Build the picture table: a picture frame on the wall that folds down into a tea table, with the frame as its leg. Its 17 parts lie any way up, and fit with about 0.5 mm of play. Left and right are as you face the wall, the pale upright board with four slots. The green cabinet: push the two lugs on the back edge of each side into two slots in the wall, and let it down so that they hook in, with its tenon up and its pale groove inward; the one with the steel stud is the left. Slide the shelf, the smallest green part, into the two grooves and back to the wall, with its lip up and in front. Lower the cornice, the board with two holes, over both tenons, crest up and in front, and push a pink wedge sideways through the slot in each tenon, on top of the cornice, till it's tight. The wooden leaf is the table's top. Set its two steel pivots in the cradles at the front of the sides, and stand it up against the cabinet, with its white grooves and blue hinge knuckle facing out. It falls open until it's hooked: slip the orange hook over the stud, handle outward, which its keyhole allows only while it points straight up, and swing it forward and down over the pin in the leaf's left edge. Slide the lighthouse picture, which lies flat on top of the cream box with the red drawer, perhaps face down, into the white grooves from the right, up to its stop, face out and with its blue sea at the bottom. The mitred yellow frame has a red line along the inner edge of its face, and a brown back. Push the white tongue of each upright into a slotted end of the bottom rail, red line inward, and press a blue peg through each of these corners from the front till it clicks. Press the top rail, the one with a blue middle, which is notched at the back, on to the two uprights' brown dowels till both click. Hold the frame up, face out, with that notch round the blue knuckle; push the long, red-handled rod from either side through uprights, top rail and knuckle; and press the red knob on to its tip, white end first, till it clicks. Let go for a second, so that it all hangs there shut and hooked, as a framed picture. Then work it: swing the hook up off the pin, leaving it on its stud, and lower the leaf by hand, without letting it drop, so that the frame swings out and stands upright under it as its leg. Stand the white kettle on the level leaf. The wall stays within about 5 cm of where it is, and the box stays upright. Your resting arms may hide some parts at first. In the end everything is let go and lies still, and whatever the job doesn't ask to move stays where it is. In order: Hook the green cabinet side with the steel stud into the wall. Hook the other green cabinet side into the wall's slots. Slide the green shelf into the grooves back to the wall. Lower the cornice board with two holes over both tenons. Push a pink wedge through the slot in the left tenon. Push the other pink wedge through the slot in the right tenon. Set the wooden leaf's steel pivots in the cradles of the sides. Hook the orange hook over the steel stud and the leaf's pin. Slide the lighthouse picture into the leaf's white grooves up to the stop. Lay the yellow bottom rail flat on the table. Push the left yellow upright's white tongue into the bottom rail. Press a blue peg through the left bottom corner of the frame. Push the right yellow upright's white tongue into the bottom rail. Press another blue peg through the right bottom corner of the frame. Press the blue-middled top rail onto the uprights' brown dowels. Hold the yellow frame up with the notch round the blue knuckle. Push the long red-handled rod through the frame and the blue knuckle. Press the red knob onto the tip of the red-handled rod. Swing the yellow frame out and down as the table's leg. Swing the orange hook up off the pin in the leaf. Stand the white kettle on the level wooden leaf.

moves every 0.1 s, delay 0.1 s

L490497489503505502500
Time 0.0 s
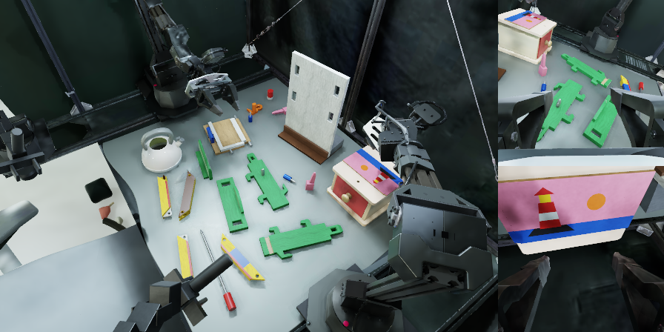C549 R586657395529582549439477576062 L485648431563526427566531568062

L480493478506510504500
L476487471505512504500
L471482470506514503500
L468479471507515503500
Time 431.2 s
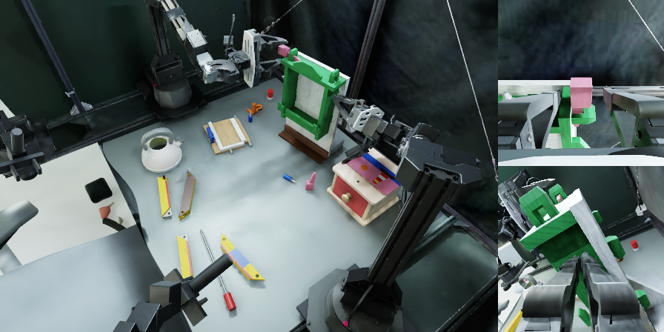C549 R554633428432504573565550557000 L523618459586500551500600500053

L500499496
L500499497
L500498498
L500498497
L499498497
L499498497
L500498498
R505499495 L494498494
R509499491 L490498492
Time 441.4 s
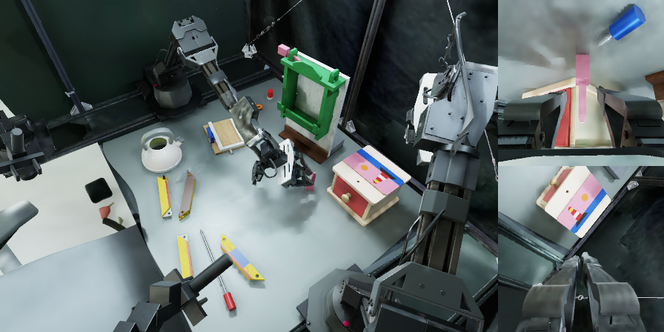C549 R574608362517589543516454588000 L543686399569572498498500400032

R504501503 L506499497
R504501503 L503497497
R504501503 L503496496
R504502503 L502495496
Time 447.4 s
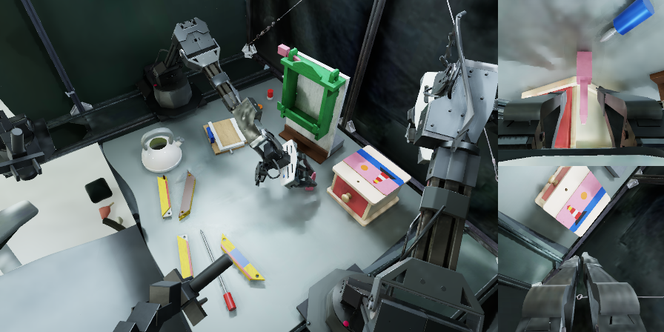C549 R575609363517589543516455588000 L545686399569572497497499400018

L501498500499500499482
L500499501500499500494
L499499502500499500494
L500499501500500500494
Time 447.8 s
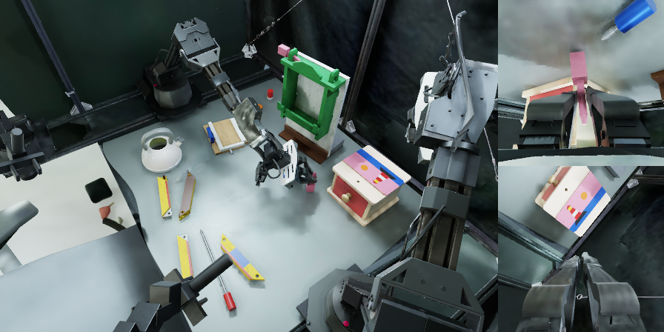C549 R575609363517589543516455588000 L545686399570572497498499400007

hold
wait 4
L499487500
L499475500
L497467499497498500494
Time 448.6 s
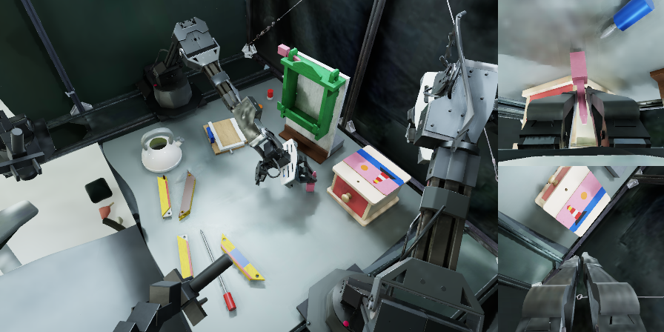C549 R575609363517589543516455588000 L545683399569572497497499400007

L495463496493496500494
L492471495488492501494
L490479495484489502494
L486486495482488502494
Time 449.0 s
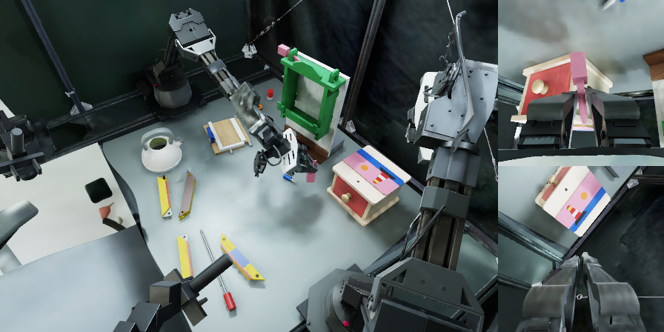C549 R575609363517589543516455588000 L544673399569572495507487401007

L483490495482488503494
L481491495482488503494
L481491494482489504494
L481492495483489504494
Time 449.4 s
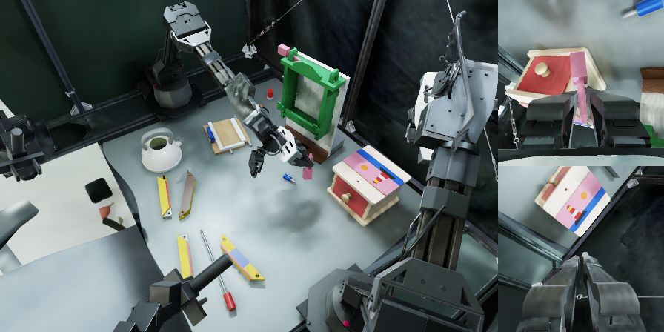C549 R575608363517589543516455588000 L540669399568573490524465409007

L482492496483488504494
L481493496482488504494
L480493495482488505494
L480493495482488505494
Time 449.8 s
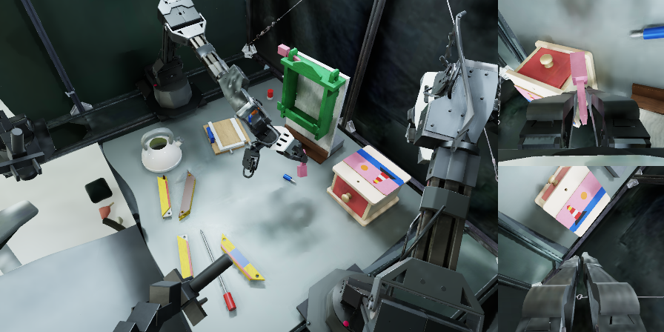C549 R575608363517589543516455588000 L535665400567573485540448424007

L481494497483488505494
L481495497483488506494
L480494496483488506494
L481495497483488506494
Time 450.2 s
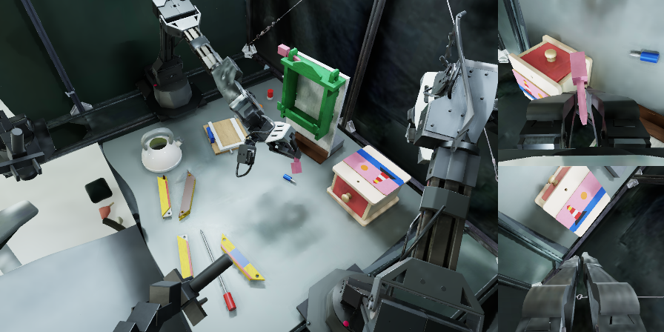C549 R575608363517589543516455588000 L530662400565573480554437445007

L480496497483488506494
L480496497483488507494
L480497498483488507494
L480497497483488507494
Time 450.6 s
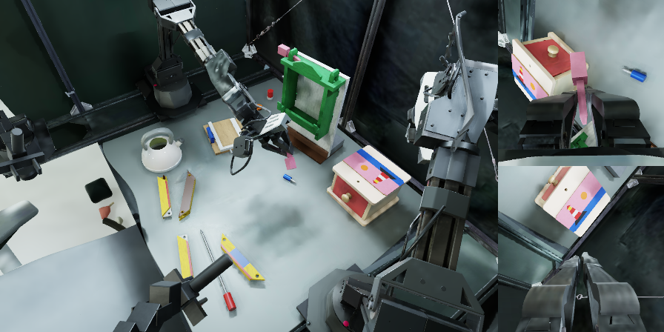C549 R575608363517589543516455588000 L524659401564573475566432469007

L480497498483488507494
L480497498484488508494
L480497498484488508494
L480499498484488508494
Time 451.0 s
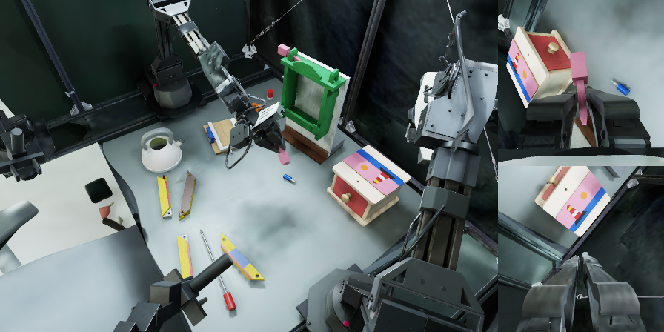C549 R575608363517589543516455588000 L519656401563572471575434495007

L480499498484488508494
L480499498484488509494
L480500499484488509494
L480500499484488509494
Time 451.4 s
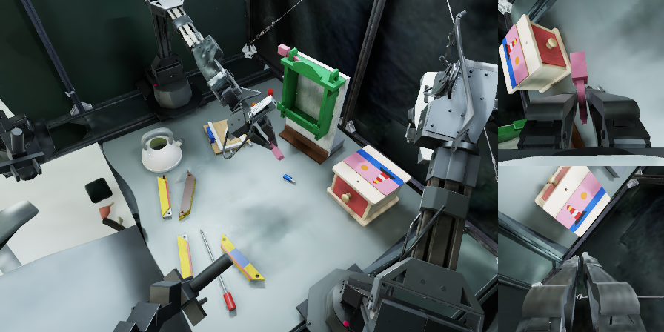C549 R575608363517589543516455588000 L514654402561572466579443522007

L480501499485488510494
L480501498485488510494
L480501499485488510494
L480501500485489510494
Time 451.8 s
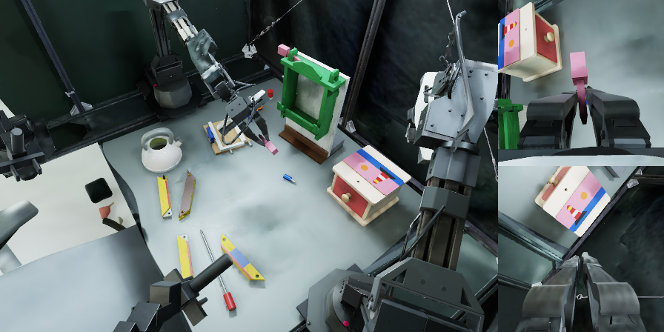C549 R575608363517589543516455588000 L508652404559571462579459546007

L480502500486489510494
L480503500486488511494
L480504499486489511494
L480504499486489511494
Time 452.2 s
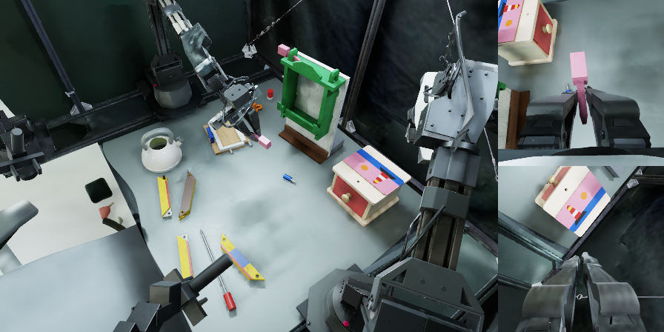C549 R575608363517589543516455588000 L503650405558570457574479564007

L482504500486489511494
L487505499492493507494
L488506498493494507494
L487506498493494508494
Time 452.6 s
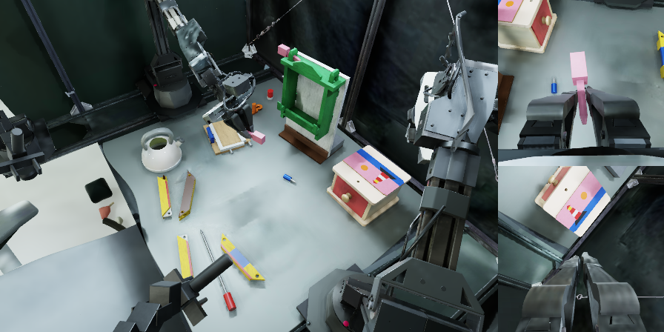C549 R575608363517589543516455588000 L499648406556569454566496575007

L487507499493494508494
L490508498496497505494
L490508498497497505494
L489507497495496506494
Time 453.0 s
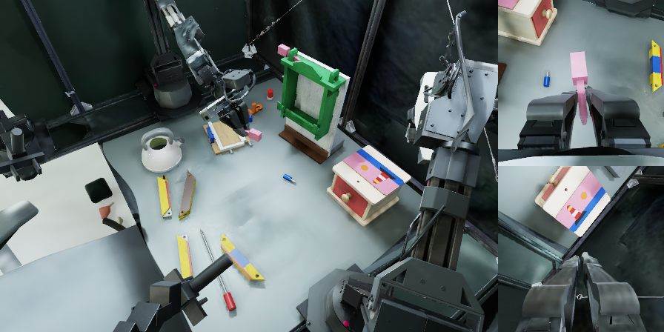C549 R575608363517589543516455588000 L496648407555568452560507579007

L488507497494495507494
L489508498495496506494
L491508497498498504494
L494509496
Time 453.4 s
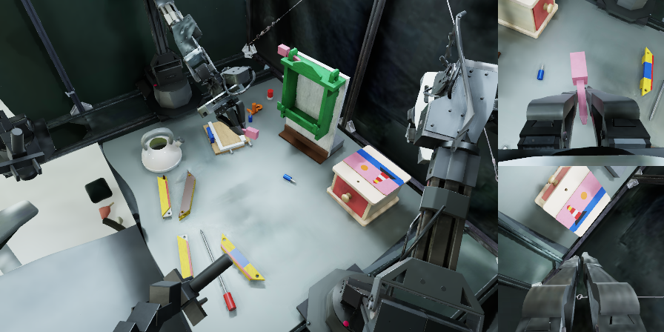C549 R575609363517589543516455588000 L494647408555567450554517582007

L495510496
L496510497
L496510497
L496510497
L496510496
L497509496
L497510497
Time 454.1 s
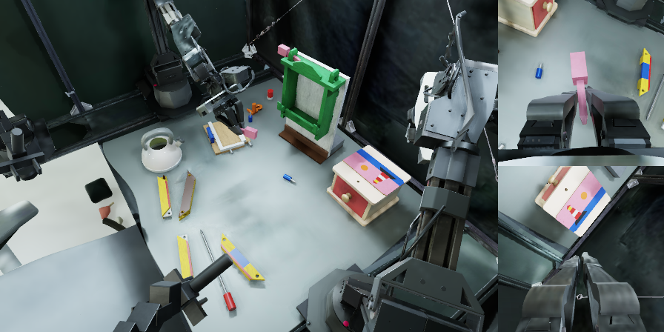C549 R575608363517589543516455588000 L493647407554567450554518582007

L498509497
L498510497
L498510497
L498508497
L498508497
L497509497
L498508496
L498509497
L497509497
L498509497
L498509497
L498510497
L499508498
L499507498
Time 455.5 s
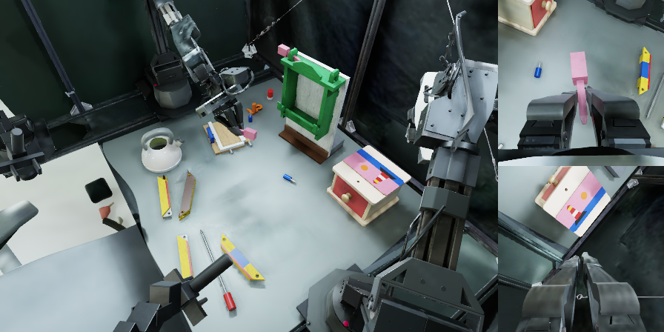C549 R575608363517589543516455588000 L493648407554568450554518582007

L499506498
L499508498
L499508498
L499506498
L499507498
L498507498
L499506498
L499507498
L499507497
L499507498
L499507498
L499507498
L498507498
L499507498
L499507498
R489507508500496505514 L499507498
R478514517501492509507 L499507498
R475517520500491511500 L499507497
R470521520499490513500 L499506498
R466522520499489514500 L499507498
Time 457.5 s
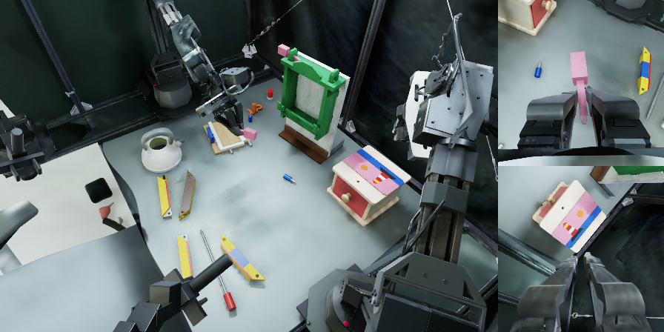C549 R568612369504589545514455588005 L493648407554568450554518582007

R468520518499490513505 L499507498
R466519517499490514508 L499507498
R464519516499490515506 L499506498
R466517514499491514500 L499505499
